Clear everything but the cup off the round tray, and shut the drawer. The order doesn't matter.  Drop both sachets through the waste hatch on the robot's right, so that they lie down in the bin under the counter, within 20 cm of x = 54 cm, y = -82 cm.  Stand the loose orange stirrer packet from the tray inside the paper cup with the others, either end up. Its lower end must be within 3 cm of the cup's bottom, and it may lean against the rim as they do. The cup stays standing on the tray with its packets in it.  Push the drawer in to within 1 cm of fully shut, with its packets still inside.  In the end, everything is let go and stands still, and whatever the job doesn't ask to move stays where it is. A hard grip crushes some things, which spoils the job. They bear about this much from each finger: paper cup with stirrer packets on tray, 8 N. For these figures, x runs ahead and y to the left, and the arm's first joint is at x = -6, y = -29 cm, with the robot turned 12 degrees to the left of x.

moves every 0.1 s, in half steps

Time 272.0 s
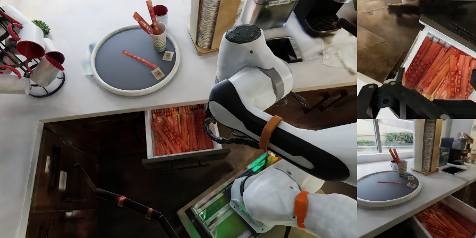C566 R536660327508599492419501442088e594571232

R483518485500500498460
R465536469500500498460
R450548460502500496460
R440558453502500498460
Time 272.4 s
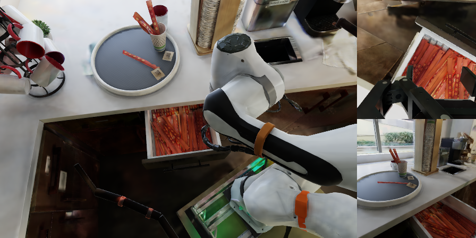C566 R533665323510599492419503441062e594571233

R438562451502500498460
R438562451502502498460
R438562451502502498460
R436562449502502498460
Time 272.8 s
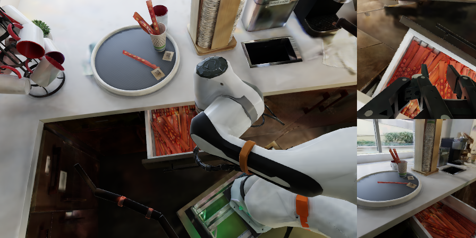C566 R524674316512599493420505440026e592569236

R436560451502502498469
R436562449500502496478
R436562449500502496487
R436562449
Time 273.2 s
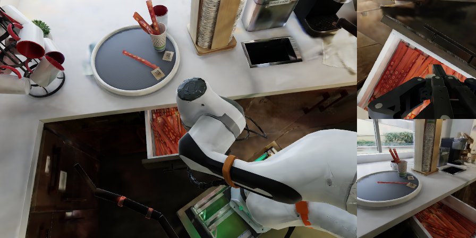C566 R515682308514599494421508439000e588566241

R436564449500502498500
R435564447500502496500
R436564449
R433564447
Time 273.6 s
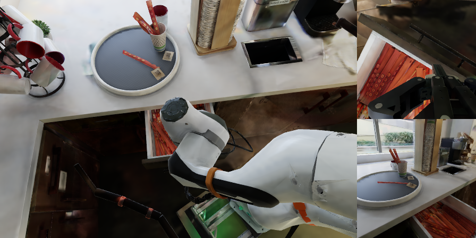C566 R507691301516599495421510439000e581563248

R431564448498504496500
R429560448
R430566450498502496500
R432572452
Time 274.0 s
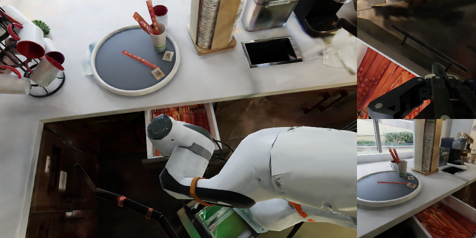C566 R499701294518598496422511439000e570561256

R438576457498502496500
R451586472
R461594485
R469596495
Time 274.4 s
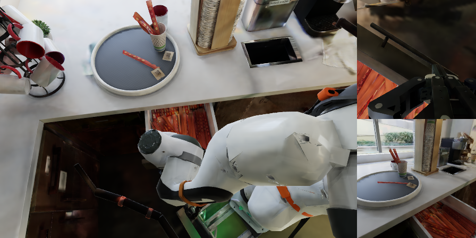C566 R494712289519598496422513439000e557561266

R473582516498506500500
R475564534500508502500
R478538546500508504500
R480520552502508504500
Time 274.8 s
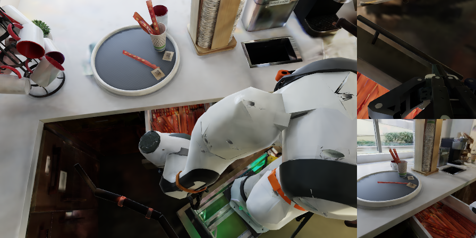C566 R492721293518598495420512441000e548564277

R482508554504508506500
R484502551504508506500
R484500568507510507500
R481500588509512511500
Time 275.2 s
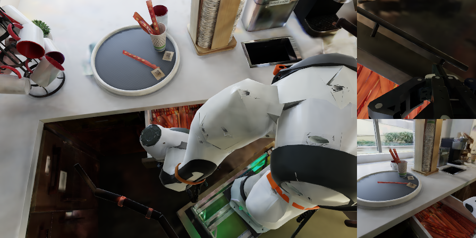C566 R490722298516599496418511444000e547564281

R482500594509512511500
R481500608509514511500
R482498616511516511500
R482498618511516511500
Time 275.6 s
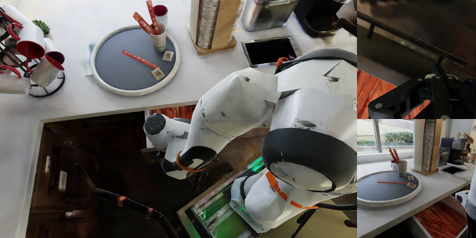C566 R488722310510599499414508449000e546565285

R482498622511516513500
R482498622511516513500
R482500622511516513500
R482500622511516511500
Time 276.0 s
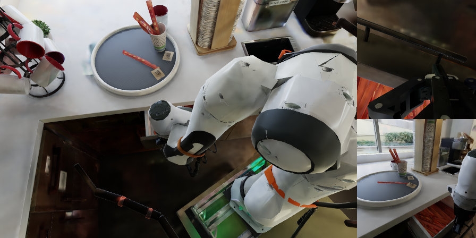C566 R486722325504600502410505456000e546567290

R480500622511516511500
R482500622511516511500
R480500624511516513500
R482500620511514513500
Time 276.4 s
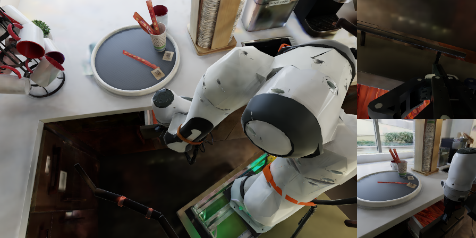C566 R484722339499600506407501463000e545569295

R485498610511514511500
R488498595509510509500
R489498581509510507500
R490500569506508505500
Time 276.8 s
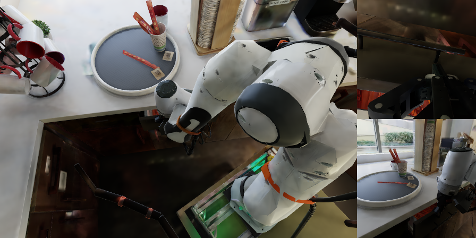C566 R482722350495599509405499468000e544571299

R491500559506506505500
R492500549506504503500
R494500545506504503500
R494500543504504504500
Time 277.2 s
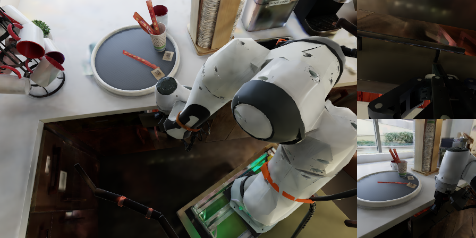C566 R482722354494599511405498470000e544572301

R494500543504504506500
R494500545504504506500
R494500547506504505500
R494500543504504504500
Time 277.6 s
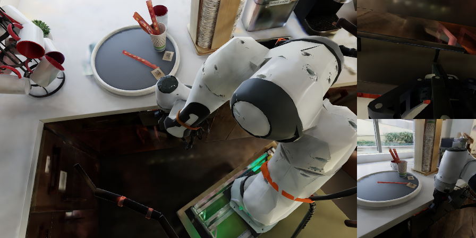C566 R481722356493599512404497471000e544572302

R495500539504502504500
R497500532
R496500528
R498498526
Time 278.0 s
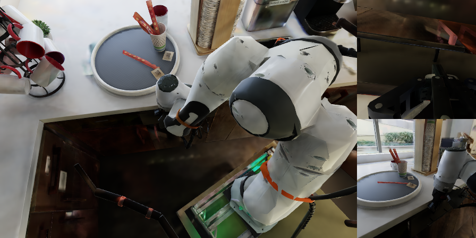C566 R481722357493599512404496472000e543573302

R498498524
R498498524
R498498520
R499498516
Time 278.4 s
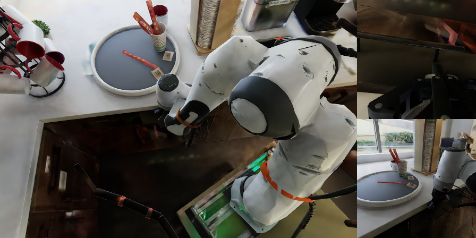C566 R481722358492599513404496472000e543573303

R499498516
R499498516
R499498516
R499498516
R499498516
R499498516
R499498516
R499498516
R499498516
R501486492
R505474469
R508454449
R512434429
R514396425504496500500
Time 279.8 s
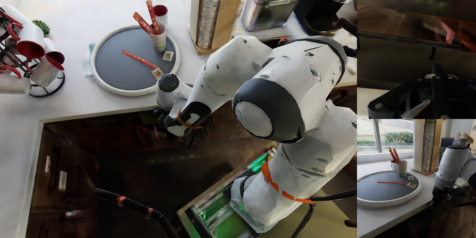C566 R480719357490598514405495471000e545571299

R518370426502492498500
R525352442502488496500
R529344457501486494500
R529366482501484494540
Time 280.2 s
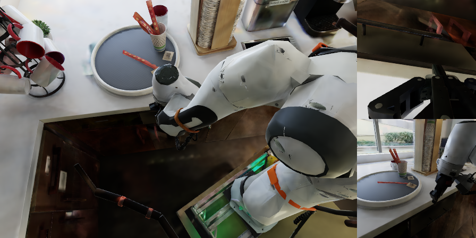C566 R478698355488598517406495466001e553564285

R524392500501484494540
R512430521499484494540
R501460540498486494540
R494478547494486495540
